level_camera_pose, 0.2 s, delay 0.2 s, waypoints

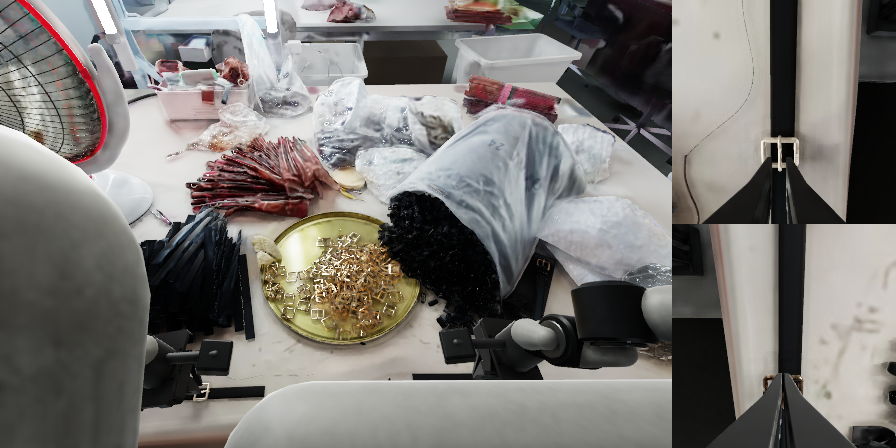R 236 556 197, -21 98 -1, 0 1 100, 1. L -222 558 178, 26 97 2, 5 0 -100, 9. Base. Camera 590, 0 72 69, 100 -1 0
R559639299479598499500501600001 L445640295526597502505500400009 B500500500

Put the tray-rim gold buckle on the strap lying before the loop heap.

R559639299479598499500501600000 L444640295525597502505501400010
